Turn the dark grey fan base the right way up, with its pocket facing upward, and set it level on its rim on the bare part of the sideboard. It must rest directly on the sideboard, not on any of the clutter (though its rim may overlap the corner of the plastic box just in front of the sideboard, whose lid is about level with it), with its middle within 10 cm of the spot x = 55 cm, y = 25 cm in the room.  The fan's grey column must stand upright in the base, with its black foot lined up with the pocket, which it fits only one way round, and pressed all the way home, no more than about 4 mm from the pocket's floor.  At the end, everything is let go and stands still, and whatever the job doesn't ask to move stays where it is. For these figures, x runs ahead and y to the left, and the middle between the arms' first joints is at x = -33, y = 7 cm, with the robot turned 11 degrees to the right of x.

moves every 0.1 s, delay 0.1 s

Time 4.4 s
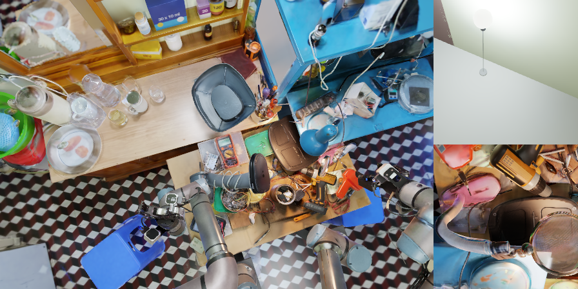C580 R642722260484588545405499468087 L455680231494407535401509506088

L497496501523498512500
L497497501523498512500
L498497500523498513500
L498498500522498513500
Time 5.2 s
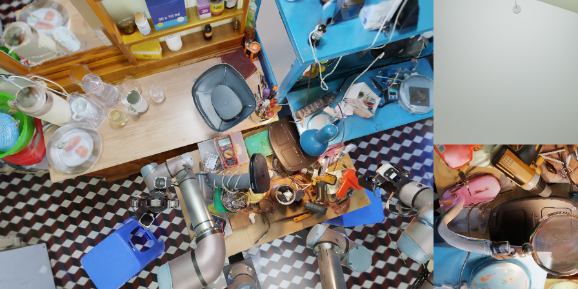C580 R642722260484588545405499468087 L453678232511401502401489502088

hold
R489491498500504501492
R477481496500509502492
R468473494499512503476
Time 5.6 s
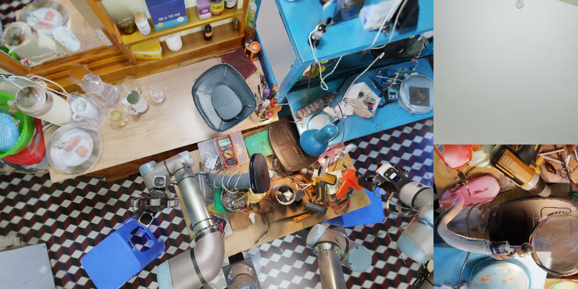C580 R640722260484588545405498469087 L453678231513401500401487502088

R462467493499515503476
R460466492499515504483
R459465492499516504484
R458465492500516504481
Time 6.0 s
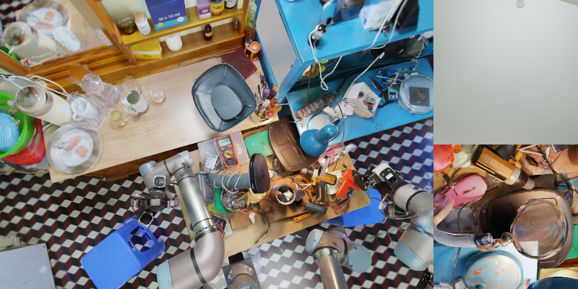C580 R632715258487588546402496479065 L453678231513401500401487502088

R458464492500516504485
R458464492500516504485
R458464492500516504485
R456463492499517504489
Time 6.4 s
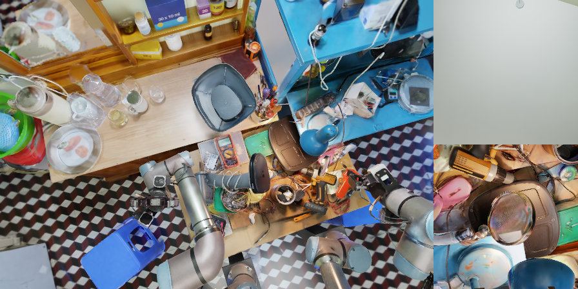C580 R622707256490588547401492493049 L453678232513401500401487502088

R455463491499517504492
R465471493499513503492
R476480495500509502492
R486488497500505501500
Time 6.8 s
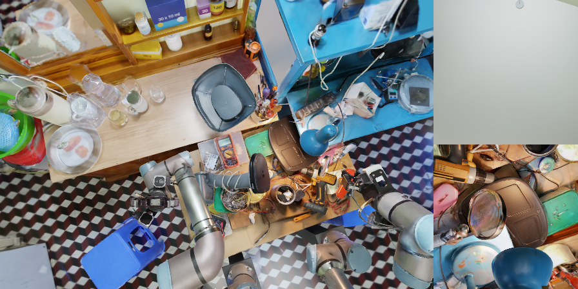C580 R612698254494588547401489507040 L453679232513401500401487502088

R493494499
R497497500
R499498500
hold
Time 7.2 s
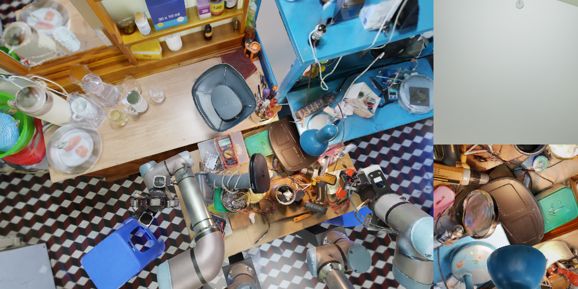C580 R610696254494588547401489509040 L453678232513401500401487502088

hold
hold
R499500502500501501500
R496501508499502501500
R491502517498505502500
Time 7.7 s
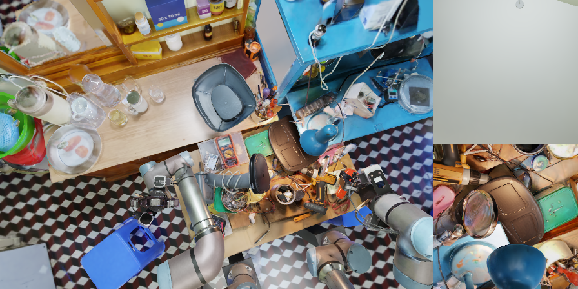C580 R610696254494588547401488510040 L453678232513401500401487502088

R484503528497509503500
R475505540496512504500
R466508551496516505500
R455513561495519506500
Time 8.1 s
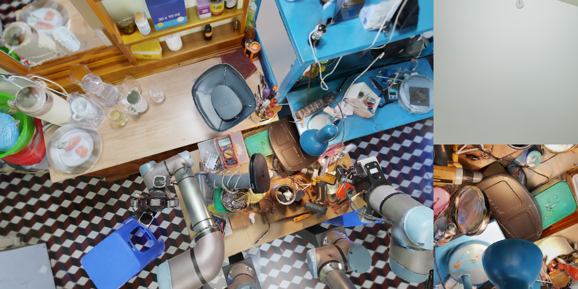C580 R606697260495589546402487516040 L453678232513401500401487502088

R444520568495522506500
R432528573495525507500
R421537575495526506500
R410546575496528506500
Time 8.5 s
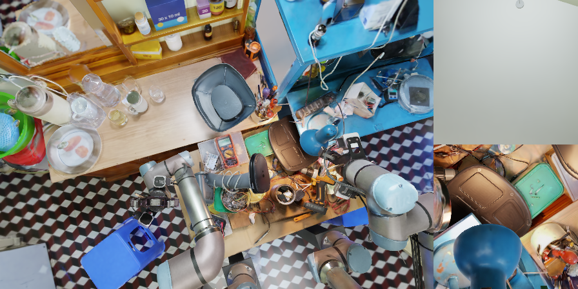C580 R594701276498591542407483534040 L453678232513401500401487502088

R401556572497529506500
R421546553498522504500
R416553548499522504500
R411560542500522504500
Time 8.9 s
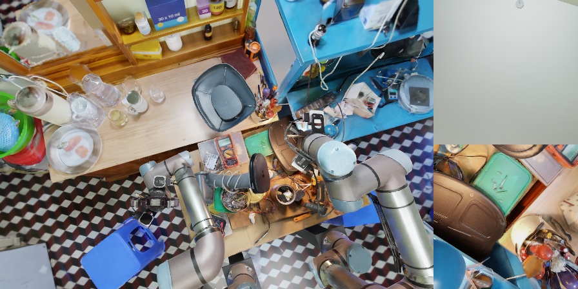C580 R571713294504592539419480556040 L453678232513401500401487502088

R401570539500523504500
R421558529500519503500
R418563524501519503500
R418566518502518502500
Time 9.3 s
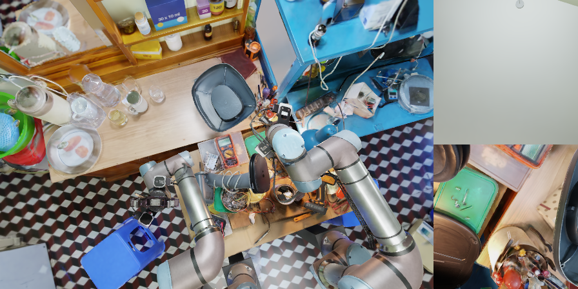C580 R550728303508592538431478569040 L453678232513401500401487502088

R415571514503519502500
R417572510503518502500
R425568506503516502500
R438558502503513502500
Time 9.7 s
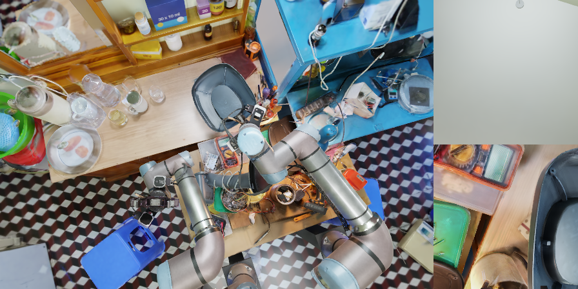C580 R532743306512592538441476577040 L453678231513401500401487502088

R454543500502510502500
R471528500502506501500
R483517500501504501500
R492509500
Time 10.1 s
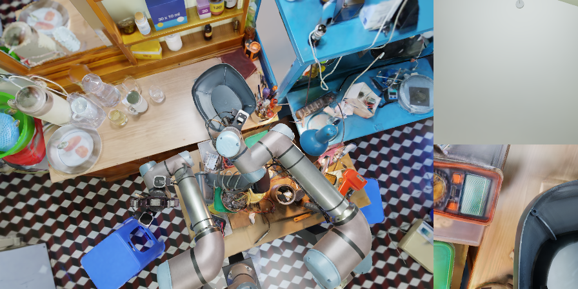C580 R520754306514591539449473582040 L453678231513401500401487502088

R496505500
R498502500
hold
hold
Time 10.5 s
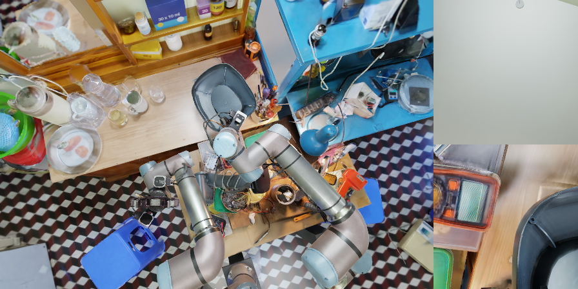C580 R519755306514591539450473582040 L453678231513401500401487502088

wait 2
R501505503
R502511505
R503516507
R504520508
R505522509
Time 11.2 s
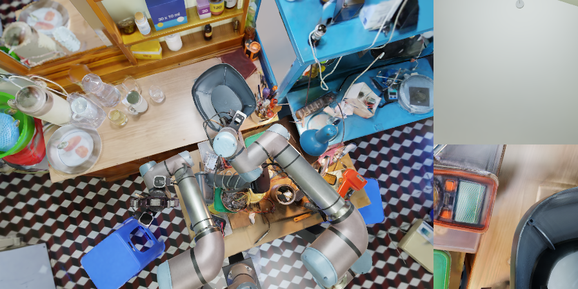C580 R518758307514591539450472582040 L453678231513401500401487502088

R504523509
R505524509
R505524509500499500500
R504518507500499500489
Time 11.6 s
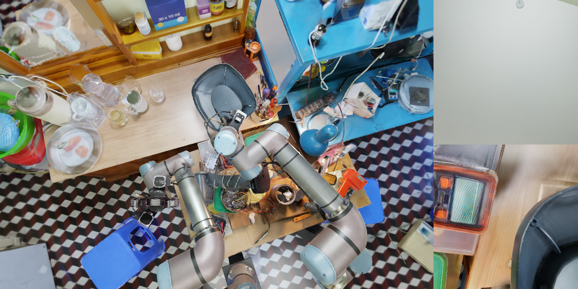C580 R519762309514591539450472582040 L453678231513401500401487502088

R503513504500499500489
R502508502500499500489
R502505501
R501503500
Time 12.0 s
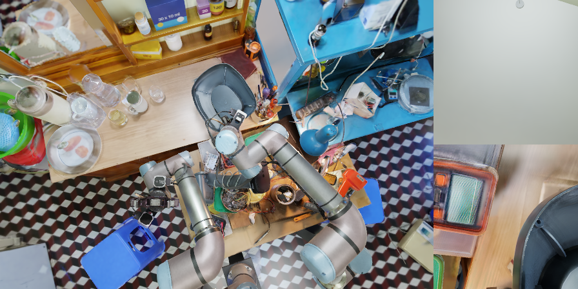C580 R520765310514591540450472582030 L453678231513401500401487502088

R501502500
hold
hold
hold
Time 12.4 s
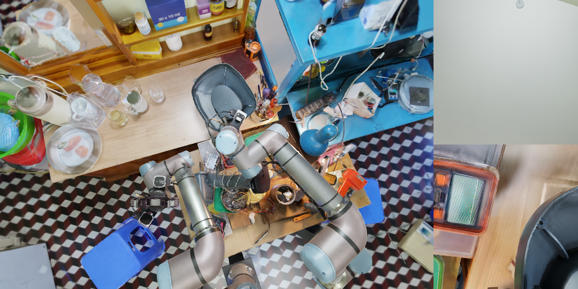C580 R520766310513591540449472582029 L453678231513401500401487502088

hold
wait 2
R500499500500500500470
R500499500500500500470
R500499500500500500470
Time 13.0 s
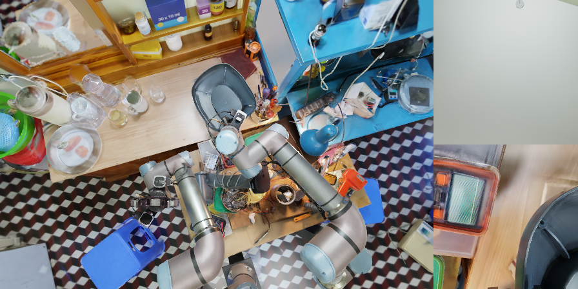C580 R520766310514591539449472582029 L453678231513401500401487502088

hold
R500499500500500500484
R500499501500500500493
R500499501500500500493
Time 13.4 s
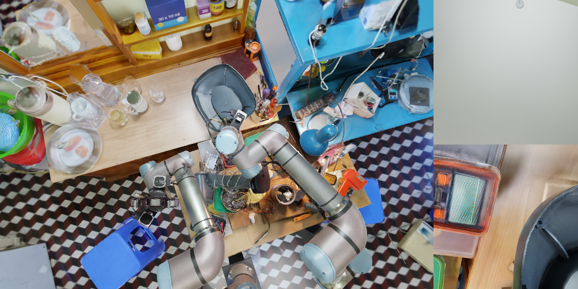C580 R520766310514591539449472582007 L453678231513401500401487502088

R500499501500500500493
hold
hold
hold
